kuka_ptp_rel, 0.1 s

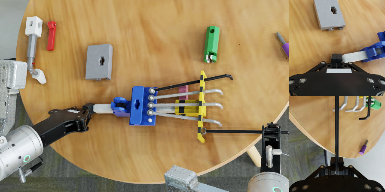R joints 66 47 -110 -105 21 55 -15, 457 -197 34, 71 0 -70, 70 2 71, 4. L joints -31 43 62 -87 -79 18 20, 494 136 15, 59 -35 -73, -20 -94 28, 0. Camera 309 -208 715, 28 31 -91, 10 -95 -29

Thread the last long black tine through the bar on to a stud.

R: PTP_REL {A1 -0.03, A2 -0.13, A3 0.06, A4 0.12, A5 0.07, A6 0.22, A7 -0.01}
R: GRIP(0.0)
